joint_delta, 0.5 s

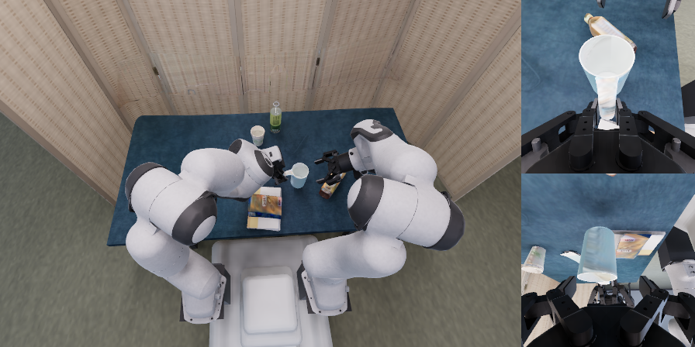R joints 4 -10 -29 -149 47 110 -4, 377 -248 206, 6 78 -62, -100 8 0, 85. L joints -34 2 -7 -143 -72 157 60, 391 -109 162, 8 -57 -82, -99 -16 1, 21. Camera -169 -1 1174, 50 -1 -87, -5 -100 -2

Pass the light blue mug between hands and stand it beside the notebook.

R500500500500500500500501 L487477487478483517486479
